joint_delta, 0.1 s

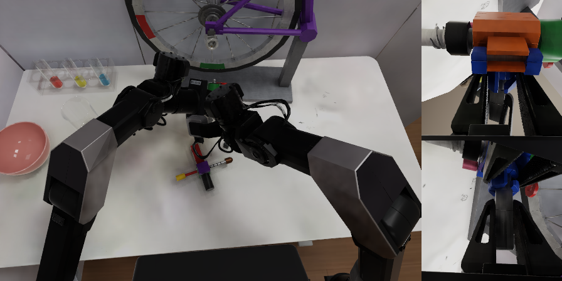R joints 40 119 -86 8 -28 -71, 438 -68 134, 77 6 -63, 62 11 78, 16. L joints -32 140 -120 20 -27 -106, 464 -47 113, 30 -76 -58, 77 -17 62, 30. Camera 87 -3 696, 42 -3 -91, -7 -100 0

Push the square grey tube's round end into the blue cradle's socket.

R484539357672546645484 L503500500500499504470
